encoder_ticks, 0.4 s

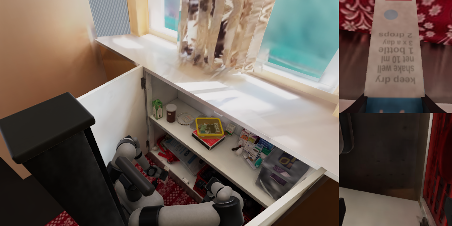R joints -110 40 -125 -109 49 27 -28, 319 -185 -109, 4 0 -100, 100 -1 4, 89. L joints -41 38 -104 -71 -74 22 -26, 368 241 -398, 52 9 -85, -19 98 -1, 38. Camera -156 -319 934, 53 52 -67, 71 -71 1
792,2503,626,813,2609,2353,1734,89,1584,2479,865,1237,1208,2299,1754,38

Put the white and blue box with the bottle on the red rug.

792,2503,626,813,2609,2353,1734,89,1588,2476,864,1241,1203,2305,1749,70
